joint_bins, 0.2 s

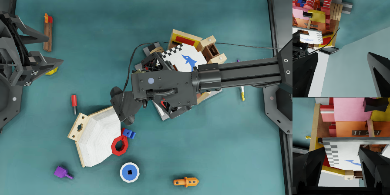R joints 5 26 -16 -13 106 -24, 11 -85 150, 23 -45 -86, 89 45 0, 43. L joints -1 -43 36 18 61 138, 47 206 280, 23 -58 -78, 83 54 -15, 62. Camera -158 14 784, 21 -3 -98, 0 -100 3

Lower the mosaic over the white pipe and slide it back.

128 128 130 128 126 128 0 128 128 128 128 128 128 217
